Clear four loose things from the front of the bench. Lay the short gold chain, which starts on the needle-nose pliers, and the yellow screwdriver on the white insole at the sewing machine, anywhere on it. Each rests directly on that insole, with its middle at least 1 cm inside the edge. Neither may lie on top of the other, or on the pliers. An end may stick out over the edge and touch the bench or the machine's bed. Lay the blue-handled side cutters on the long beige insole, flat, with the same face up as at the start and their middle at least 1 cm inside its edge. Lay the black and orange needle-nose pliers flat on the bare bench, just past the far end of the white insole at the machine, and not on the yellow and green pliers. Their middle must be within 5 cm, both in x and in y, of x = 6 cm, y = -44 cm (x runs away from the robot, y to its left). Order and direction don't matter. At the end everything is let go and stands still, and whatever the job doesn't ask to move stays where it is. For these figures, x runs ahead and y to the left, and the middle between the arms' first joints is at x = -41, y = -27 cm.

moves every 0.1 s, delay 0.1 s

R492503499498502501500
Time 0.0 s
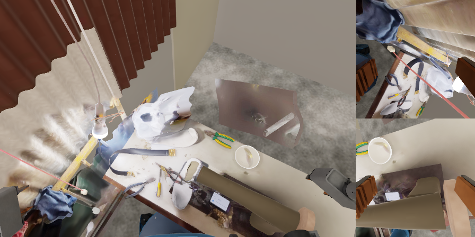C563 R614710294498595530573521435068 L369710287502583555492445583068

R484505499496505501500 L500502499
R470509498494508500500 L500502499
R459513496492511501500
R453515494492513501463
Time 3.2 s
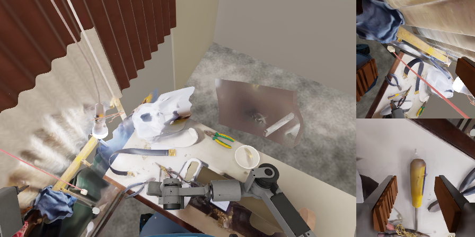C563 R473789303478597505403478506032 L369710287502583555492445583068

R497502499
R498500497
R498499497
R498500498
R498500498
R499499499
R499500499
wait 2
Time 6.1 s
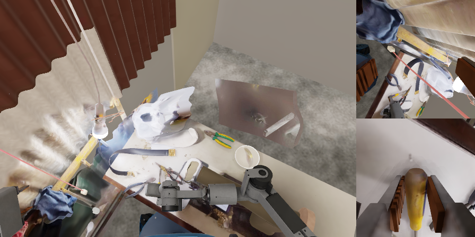C563 R471796302477597506403476508018 L369710287502583555492445583068

R500500500500500500483
R500500500500500500483
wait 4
R500494500
R500489500
R503482497497505500490
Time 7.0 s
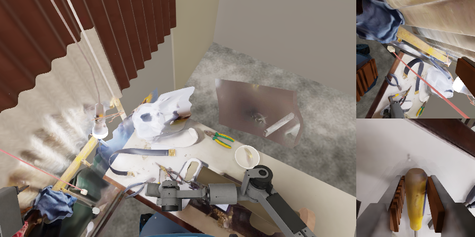C563 R471795302477597505403476508018 L369710287502583555492445583068

R506477493494509499490
R512477487490515497490
R517478481487521496490
R523485479486525494490
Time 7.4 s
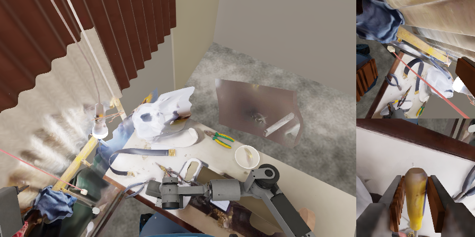C563 R474785297480598497406481528018 L369710287502583555492445583068

R527493478486527493490
R528501487493525491490
R526507498500522488490
R521512506506514490490
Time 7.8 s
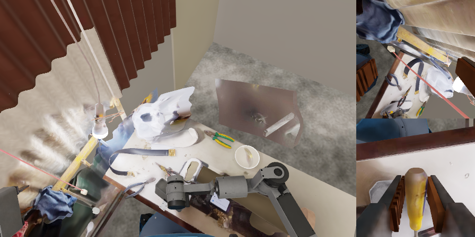C563 R486783291489599490424498565018 L369710287502583555492445583068

R516515512510507492490
R510515511508502495490
R505515507506498497490
R502513503503499499490
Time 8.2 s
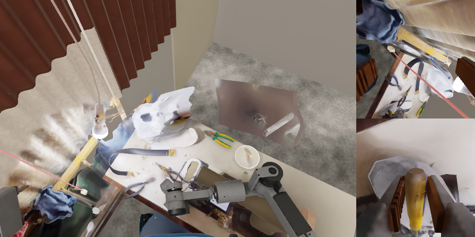C563 R492789295499600503430498572018 L369710287502583555492445583068

R500511500
R500505501
hold
hold
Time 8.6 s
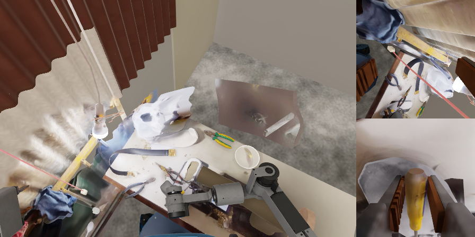C563 R492793295499600504430497571018 L369710287502583555492445583068

hold
hold
R500500500500500500515
R500500500500500500515
R500500500500500500506
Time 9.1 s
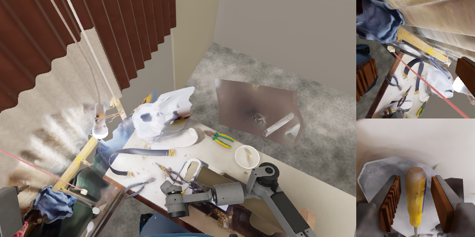C563 R492793295499600504430497571030 L369710287502583555492445583068

hold
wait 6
R500494500
R500488500501499500500
R495481504503493500500
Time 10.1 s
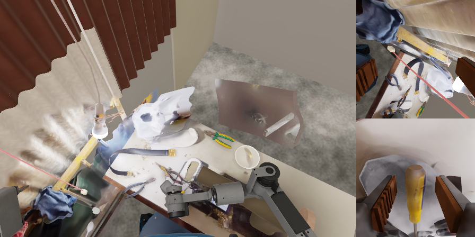C563 R492791296500600504429497571033 L369710287502583555492445583068

R490475507505488501500
R482473512508480502492
R476474516510472502492
R472482521510470503500
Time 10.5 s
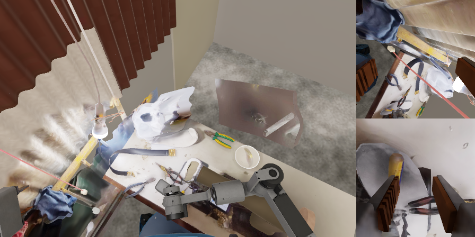C563 R487781300496599513414490550027 L369710287502583555492445583068

R469488525511470504500
R471495530511471504500
R474500532510471503500
R481505533510471500500
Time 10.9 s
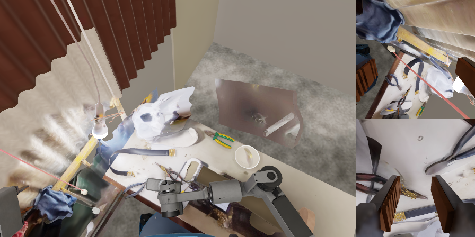C563 R474777311482596523402480503026 L369710287502583555492445583068

R486508534512472499500
R499514532511475495500
R511519528511476490500
R518520521508483489500
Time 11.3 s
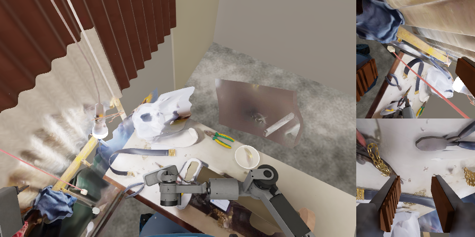C563 R470781325475592530410489458026 L369710287502583555492445583068

R522520514506489489500
R518515508504492492500
R513511504502496494500
R507506502501498497500
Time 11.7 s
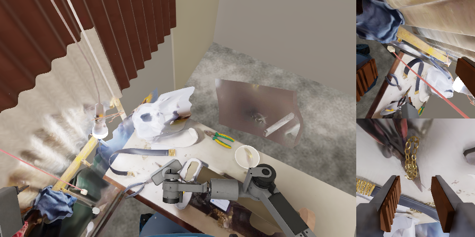C563 R477788331483592534418505443026 L369710287502583555492445583068

R502501500
hold
hold
hold
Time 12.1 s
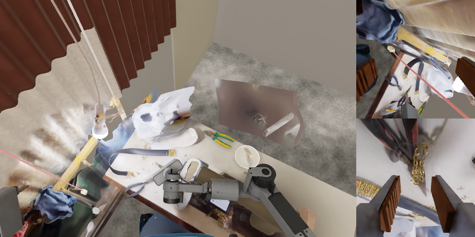C563 R479789331484592535419507442026 L369710287502583555492445583068

R499504500
R499507500
R499508500499501500500
R499507500
R499506499
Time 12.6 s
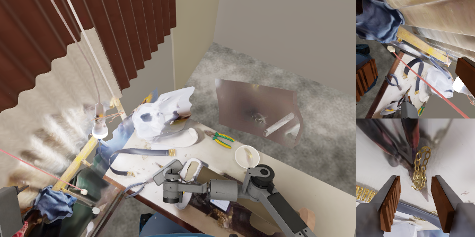C563 R479792331484593534418507443026 L369710287502583555492445583068

R499506499
R500505500
R500504500
R499502499
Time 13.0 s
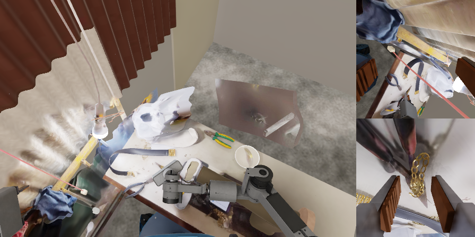C563 R479794331484593534418507443026 L369710287502583555492445583068

hold
hold
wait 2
R500501500500500500489
R500502499500500500489
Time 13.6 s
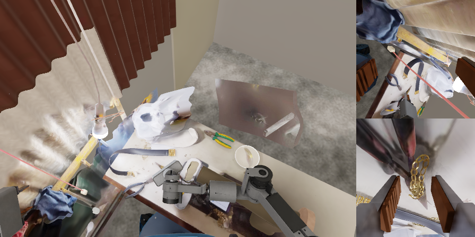C563 R479795331484593534418507443023 L369710287502583555492445583068

hold
hold
R499500500500500500492
R499500500500500500492
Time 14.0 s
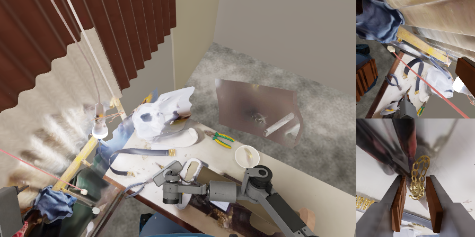C563 R479795331484593534418507443014 L369710287502583555492445583068

hold
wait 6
R500493500
R501486501
R502479508501493497500
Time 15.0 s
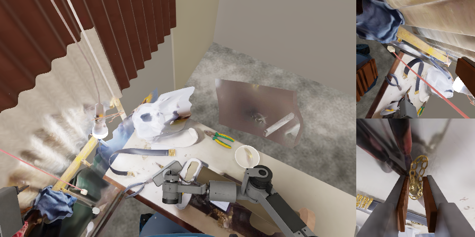C563 R478793331484593534418507443012 L369710287502583555492445583068

R503474515502487495500
R505473522502481494500
R508473528502477493500
R514479530499478496500
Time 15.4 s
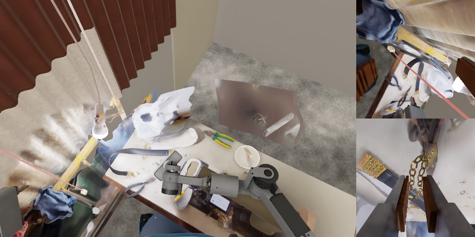C563 R480783338484593532436515425012 L369710287502583555492445583068

R518484531495479499500
R525491533492482505500
R528495531490486510500
R533496526493485511500
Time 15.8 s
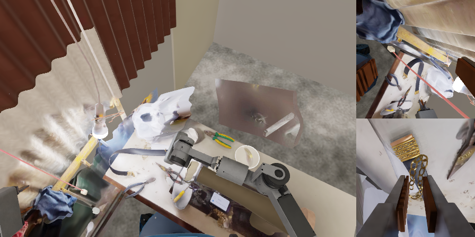C563 R488777351473595517463507407012 L369710287502583555492445583068

R535495520495482512500
R537496509499477509500
R535496499502473507500
R530502488504470505500
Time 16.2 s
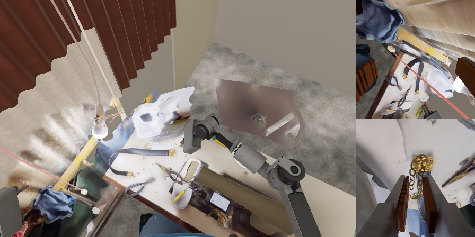C563 R502775357457590501497499400012 L369710287502583555492445583068

R526507480505467503500
R522514477505467499500
R514518473505469497500
R509521473503472496500
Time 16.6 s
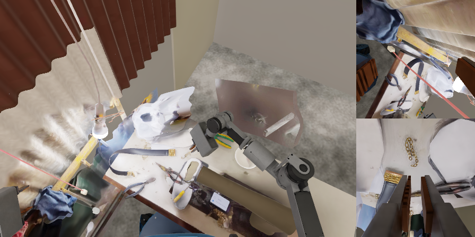C563 R512779349458590486545507411008 L369710287502583555492445583068

R500500500500500500500
R500500500500500500500
R504506494501491499500
R501503497
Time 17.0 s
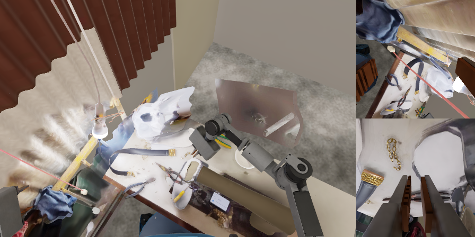C563 R514782345463591482558508419008 L369710287502583555492445583068

hold
hold
hold
R495502506505500497500
R491505512509499493500
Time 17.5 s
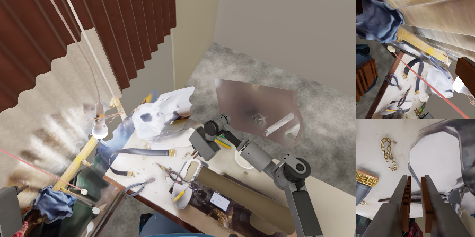C563 R514783345464592482559508420008 L369710287502583555492445583068

R488511516511498490516
R485517517513498487516
R487516510510499490500
R492513505506500493500
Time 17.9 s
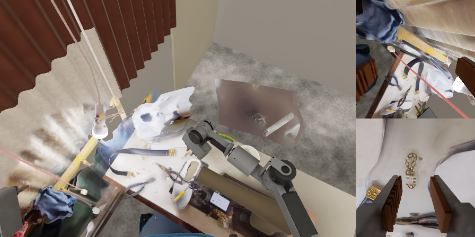C563 R509788351479598498563512423024 L369710287502583555492445583068

R498507503503500496500
R498502499
hold
hold
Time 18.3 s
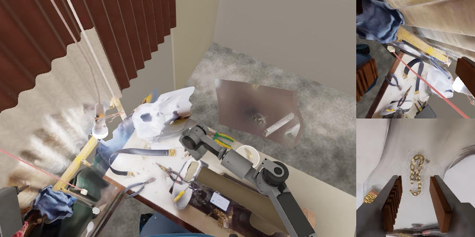C563 R508791352483599502563512424024 L369710287502583555492445583068

hold
R500503501
R501506501
R501507501
R500507500499501500500
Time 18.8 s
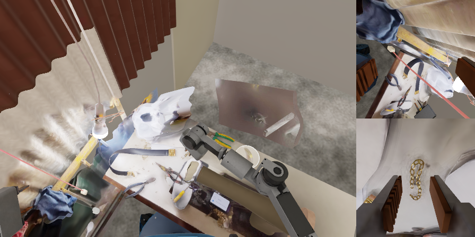C563 R508792353483599502563512423024 L369710287502583555492445583068

R500506500
R499506499
R500505500
R500504500
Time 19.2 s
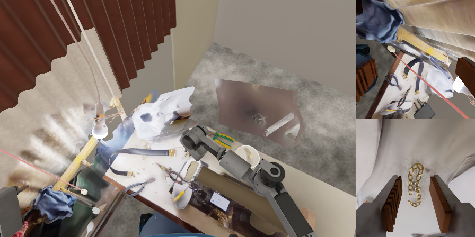C563 R508795353483599501562512423024 L369710287502583555492445583068

R500502500
hold
hold
hold
R499502499500499500491
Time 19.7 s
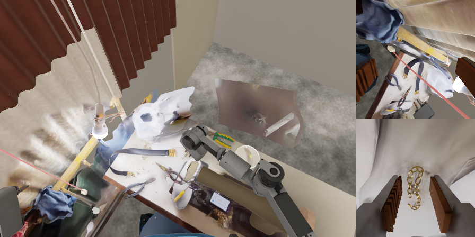C563 R508796353483599501562511423024 L369710287502583555492445583068

R498504498500500501491
R499503499
hold
R500500500500500500492
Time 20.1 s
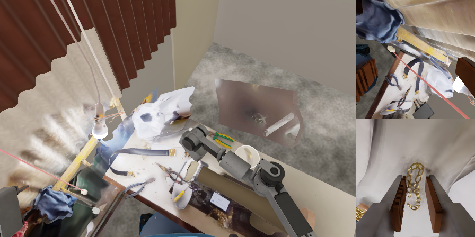C563 R508797352482598501562512423016 L369710287502583555492445583068

R500500500500500500492
hold
hold
hold
R500500500500500500505
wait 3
R500495500
R501489500500499500500
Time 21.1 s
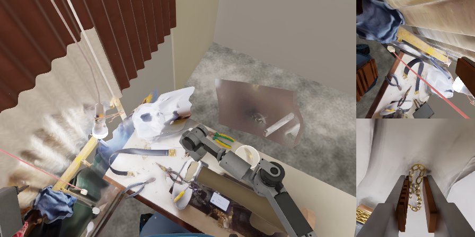C563 R508796352482598501562512423011 L369710287502583555492445583068

R505483500501494501500
R509481499501490503500
R516483494500486503500
R519485488500482502500
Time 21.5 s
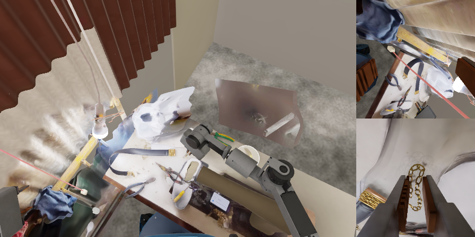C563 R510790351480598500571515431011 L369710287502583555492445583068

R515495485501481499500
R512505483501482497500
R508512486500486497500
R505516490499491498500
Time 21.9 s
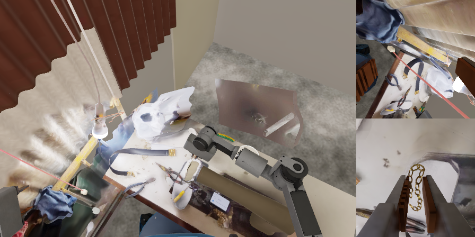C563 R515789345482598495587514453011 L369710287502583555492445583068

R502515494499495499500
R501512497
R500506499
hold
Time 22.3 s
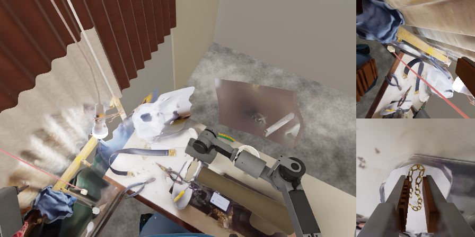C563 R517794343484598493590512459011 L369710287502583555492445583068

hold
hold
R500500500500500500514
R500500500500500500513
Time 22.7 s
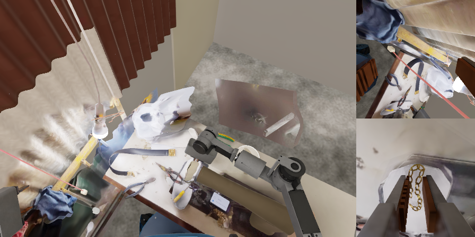C563 R517794343484598493590512459015 L369710287502583555492445583068

hold
hold
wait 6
R500493500
R500487501500501500500
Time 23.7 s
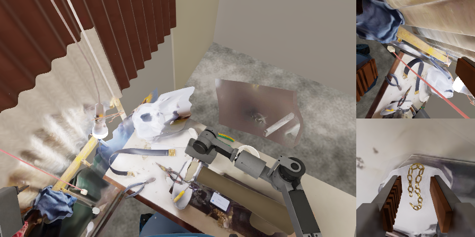C563 R517794343484598493590512459024 L369710287502583555492445583068

R498480506499509502500
R497475510498516504500
R494473516498523506510
R492473521497529507510
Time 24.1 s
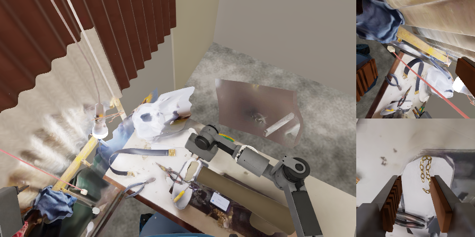C563 R516785345479598494581514443028 L369710287502583555492445583068

R487476524496532507500
R483479525496534507500
R477485522496534505500
R474492520497533504500
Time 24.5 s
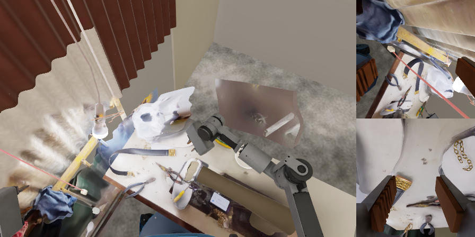C563 R510776356468595502540516410034 L369710287502583555492445583068

R469498510497532502500
R468501502496530500500
R468502489497526498500
R468504477497523497500
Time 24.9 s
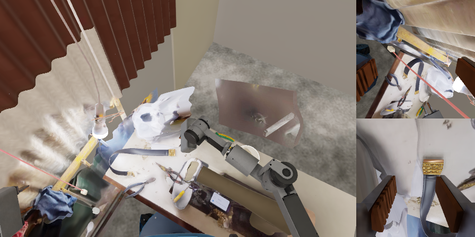C563 R497774359470595513492511401034 L369710287502583555492445583068

R473510469497521497500
R477516465497519497500
R481522466497517498500
R483525466496517500500
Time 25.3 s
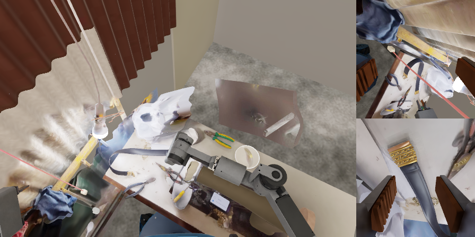C563 R486780346479596517460507409034 L369710287502583555492445583068

R487523472497514502500
R489521477498511502500
R492515484498507502500
R494511488498505502500
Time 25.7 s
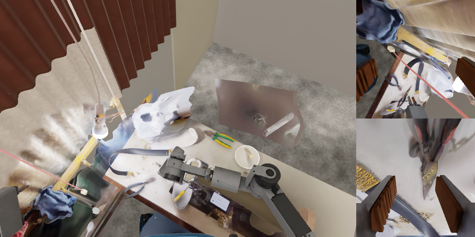C563 R481789335481597517442502418034 L369710287502583555492445583068

R497506494499503501500
R499502498
hold
hold
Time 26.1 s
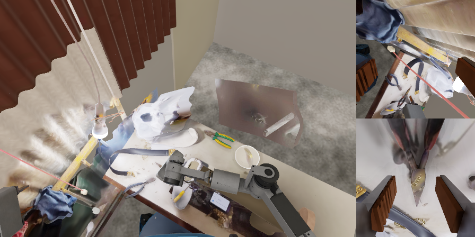C563 R480791332480597516439501420034 L369710287502583555492445583068

hold
R500503499
R500507498
R500508498
R500508499
R500507499
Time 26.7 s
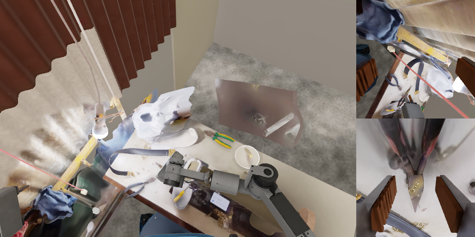C563 R480794332480597516440501420034 L369710287502583555492445583068

R500506499
R500505500
R500505500
R500503500
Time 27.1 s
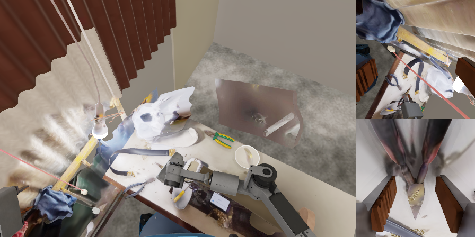C563 R480796332480597516439501421034 L369710287502583555492445583068

hold
hold
hold
R500500500499500500466
R500500500499500500466
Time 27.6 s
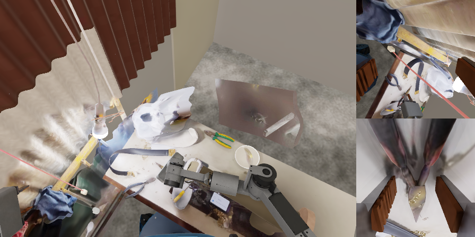C563 R480797332480597516439501421025 L369710287502583555492445583068

R500500500500500500484
R500500500500500499484
R500500500500500500484
hold
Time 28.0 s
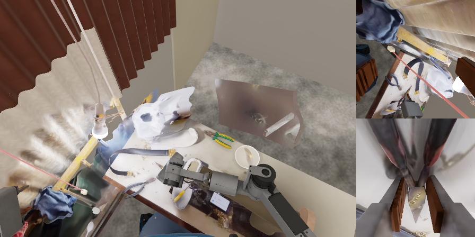C563 R480797332480597516439501420017 L369710287502583555492445583068

hold
hold
hold
hold
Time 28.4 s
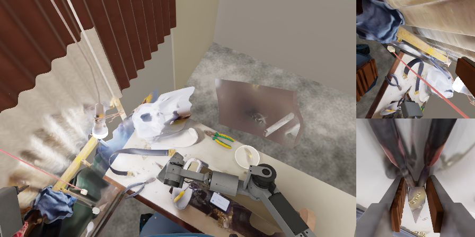C563 R480797332480597516439500421017 L369710287502583555492445583068

hold
R500493500
R500487501
R499479508500501502490
R499474515500502504490
R504473527500502507490
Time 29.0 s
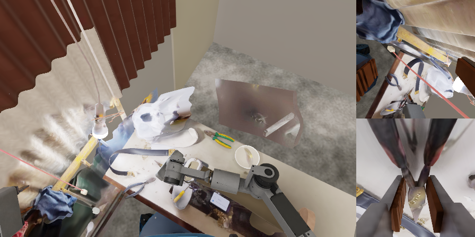C563 R479790333478596516439499421017 L369710287502583555492445583068

R510472538500503510490
R525480540498503510490
R538488539495501509490
R548493533495498507490
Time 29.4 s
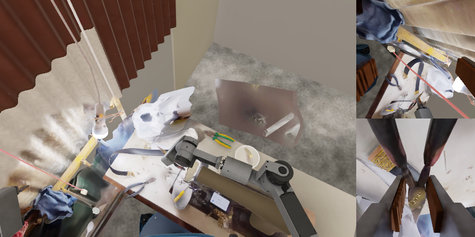C563 R486781348466593514438489422017 L369710287502583555492445583068

R552496525497496505490
R554501513501489500490
R556504503504483497490
R549510495504482494490
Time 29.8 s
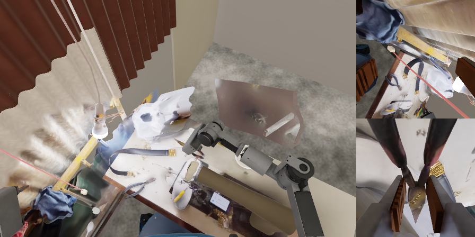C563 R507780357461592507451486414017 L369710287502583555492445583068

R543514491505481491490
R533518490505482491490
R527522491504485492490
R517523493502489494490
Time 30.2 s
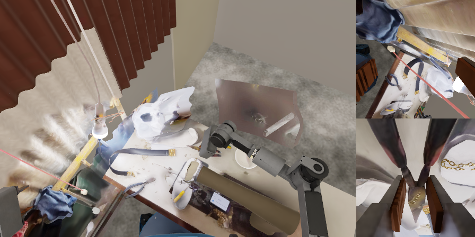C563 R524786354470595505476497403017 L369710287502583555492445583068

R511523495501494496490
R505517497501497498490
R502513499
R501507500
